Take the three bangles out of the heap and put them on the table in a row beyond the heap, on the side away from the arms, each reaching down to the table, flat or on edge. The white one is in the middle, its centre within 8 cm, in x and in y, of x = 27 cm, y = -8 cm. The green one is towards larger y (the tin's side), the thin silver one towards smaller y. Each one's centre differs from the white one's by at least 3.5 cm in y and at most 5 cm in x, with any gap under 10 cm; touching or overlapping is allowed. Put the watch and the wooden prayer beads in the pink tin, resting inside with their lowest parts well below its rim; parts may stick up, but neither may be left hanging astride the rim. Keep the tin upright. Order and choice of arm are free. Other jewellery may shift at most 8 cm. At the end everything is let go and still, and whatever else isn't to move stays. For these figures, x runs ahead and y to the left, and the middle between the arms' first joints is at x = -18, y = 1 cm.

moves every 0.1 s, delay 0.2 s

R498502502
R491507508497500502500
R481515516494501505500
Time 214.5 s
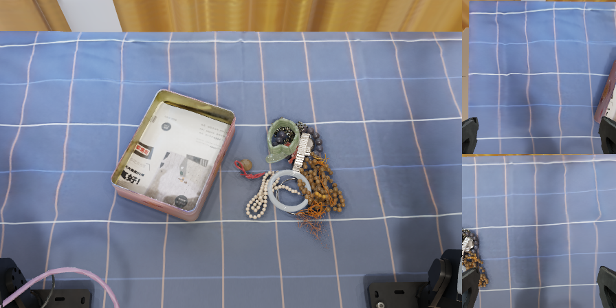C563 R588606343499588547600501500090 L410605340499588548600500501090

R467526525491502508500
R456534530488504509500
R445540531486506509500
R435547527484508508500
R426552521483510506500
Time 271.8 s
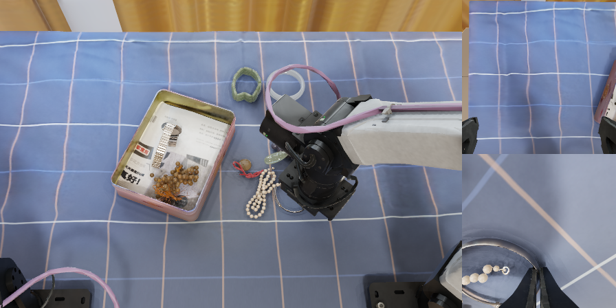C563 R533679315500600499575499434002 L410605340499588548600500501090

hold
R506498501
R511497501
R520494501
R529491500
R535482500
R536476499
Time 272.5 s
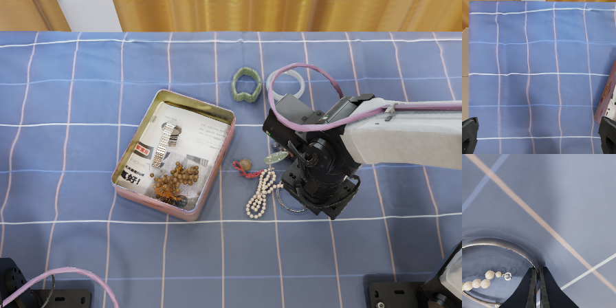C563 R535678315501600499574499433002 L410605340499588548600500501090

R530473499500497500498
R525476496500496499498
R516485495499496499498
R509490497499496499498
R504494501
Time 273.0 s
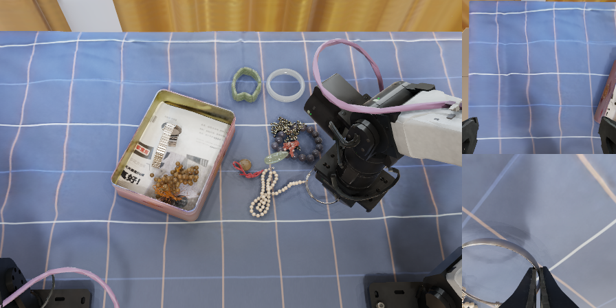C563 R546670315500600499574499432002 L410605340499588548600500501090

R502494503
R501494505
R500494506
R500495505503500501498
R499496503
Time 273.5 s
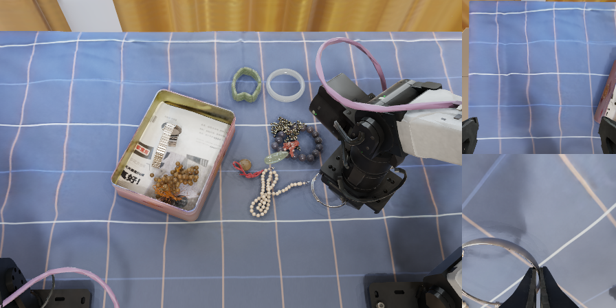C563 R548669314502600497575497434002 L410605340499588548600500501090

R500498502
hold
hold
hold
R502500513
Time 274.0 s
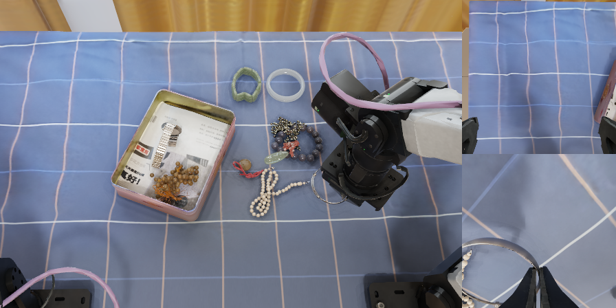C563 R548668315501600499575499434002 L410605340499588548600500501090

R503500526
R504500539
R504502543
R504502544
R504502544500497501498
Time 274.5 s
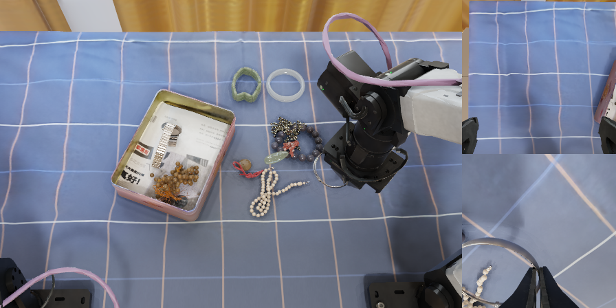C563 R549667323501600499574499432002 L410605340499588548600500501090

R504502544500497501498
R505503543499497500498
R504504542499497500498
R505504541498497500498
R506504540497497500498
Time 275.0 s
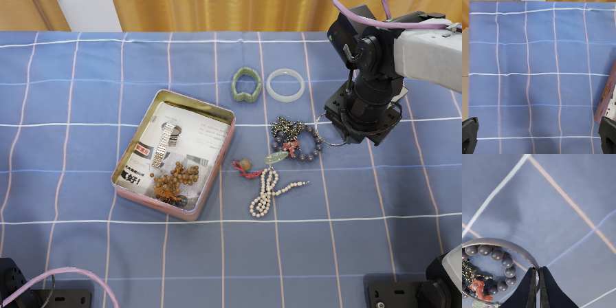C563 R551667342500600501574500432002 L410605340499588548600500501090

R506505539497498500498
R506506538497498500498
R506507535496498500498
R504507522496498500498
R503513516496498500498
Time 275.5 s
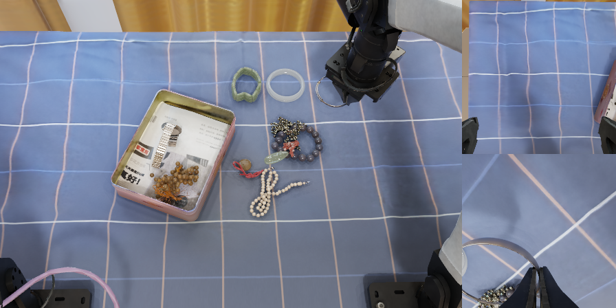C563 R553666362500600502574502433002 L410605340499588548600500501090

R503518510496498500498
R502521513496499500498
R502520511497500500498
R501518508
R500517504
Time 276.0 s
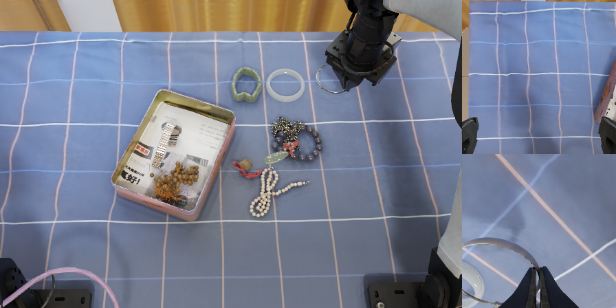C563 R554669370500600500575500434002 L410605340499588548600500501090

R499517504
R500519504
R500519503
R500520502
R501521500
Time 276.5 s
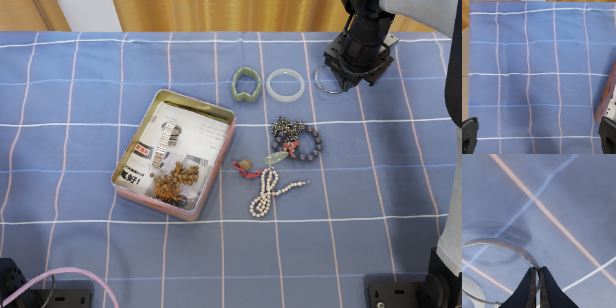C563 R554672371500600500575500434002 L410605340499588548600500501090

R501519499
R501517497
R501516496
R501515495497500500498
R501515495497500500520
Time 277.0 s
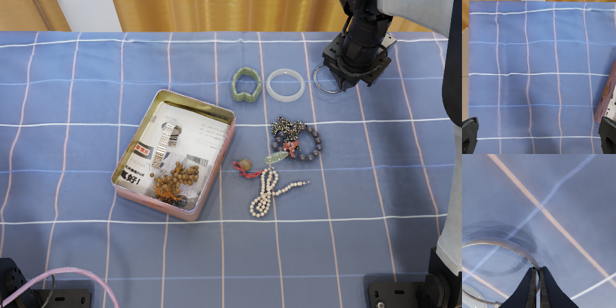C563 R554674373500600502575501434002 L410605340499588548600500501090

R501515495497500500520
R501513496497500500515
R500508498
R500502500
hold
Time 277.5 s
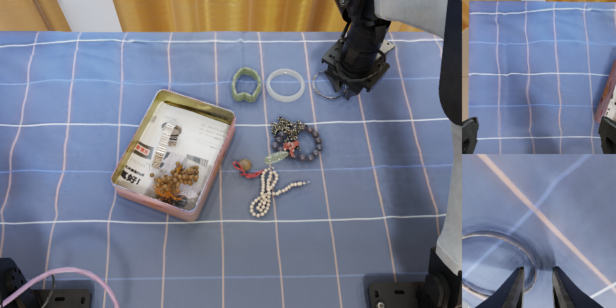C563 R555678372501600499575499434021 L410605340499588548600500501090

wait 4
R499484499
R499469499
R503448495
R506430493
R511427486502500501540
R515433479502500500540
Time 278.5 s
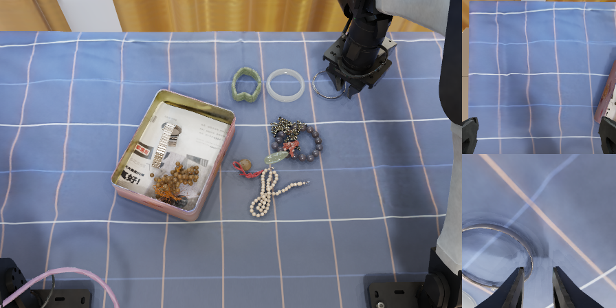C563 R555673371501600497575497434021 L410605340499588548600500501090

R513453478500500500540
R509468480499499499529
R505481487499499499519
R503487492499499500505
R502489495
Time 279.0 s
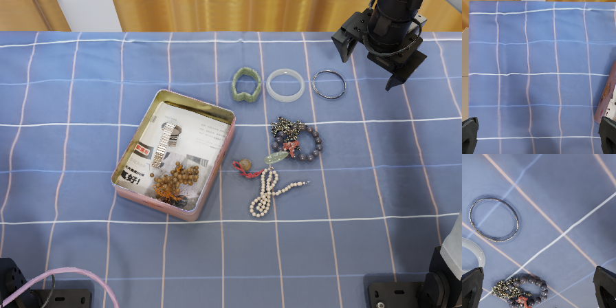C563 R559655366500600499575499434086 L410605340499588548600500501090

R501489497
R501489498
R500489498
R500489499
R500491500
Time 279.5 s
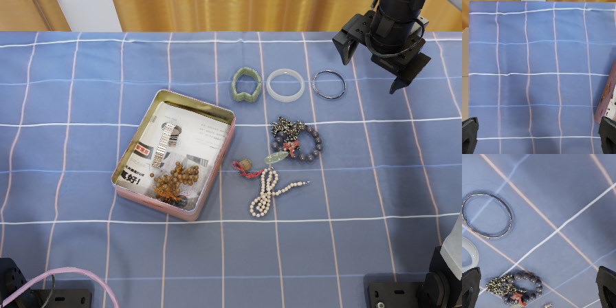C563 R560654365500600497575498434088 L410605340499588548600500501090

R500494501
R500498502
R499499502
R499499502
hold
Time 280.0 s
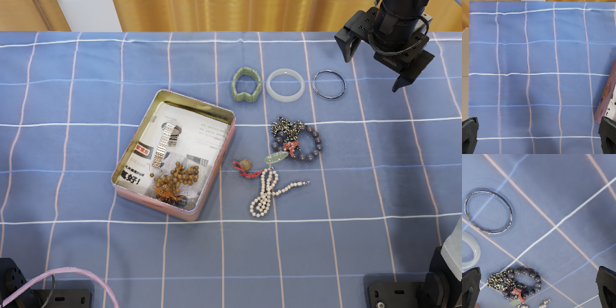C563 R560652364500600498575499434088 L410605340499588548600500501090

hold
hold
hold
hold
hold
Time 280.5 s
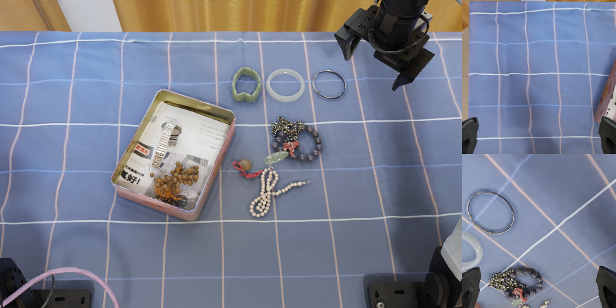C563 R560651364500600499575499434088 L410605340499588548600500501090

hold
hold
hold
hold
hold
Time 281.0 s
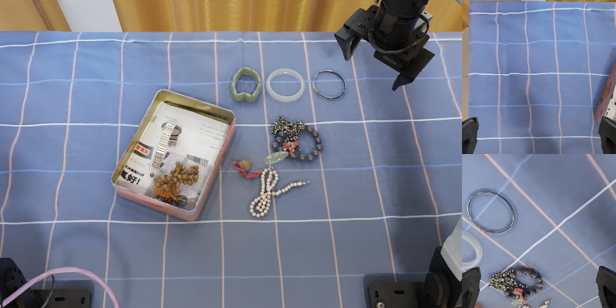C563 R560651364500600499575499434088 L410605340499588548600500501090

hold
hold
hold
hold
hold
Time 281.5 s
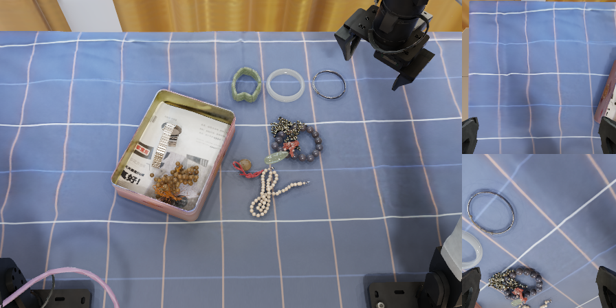C563 R560651364500600499575499434088 L410605340499588548600500501090

done
